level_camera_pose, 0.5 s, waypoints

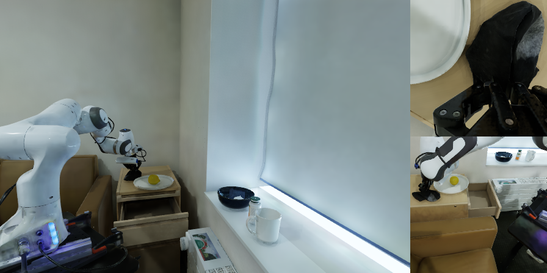R -509 465 1538, 1 92 39, -99 -3 10, 12. Camera 709, 0 13 99, 100 0 0
R373616635501592539401497510012

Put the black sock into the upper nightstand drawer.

R374597631501592538401497510000
